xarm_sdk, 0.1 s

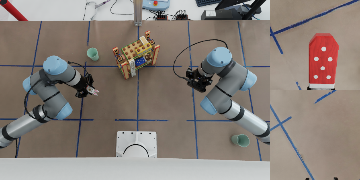R 406 -322 242, 0 0 -100, 52 86 0, 44. L 353 259 241, -9 -21 -97, 93 -37 -1, 35. Camera 143 -10 1103, 24 2 -97, 1 -100 -2
right.set_servo_cartesian([405.9, -322.4, 242.3, -179.9, -0.2, 149.0])
right.set_gripper_position(431)
left.set_servo_cartesian([353.1, 259.4, 241.1, -179.4, 13.1, 68.3])
left.set_gripper_position(337)

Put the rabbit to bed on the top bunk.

right.set_gripper_position(434)
left.set_servo_cartesian([434.3, 182.8, 278.3, -179.9, 13.0, 80.3])
left.set_gripper_position(0)
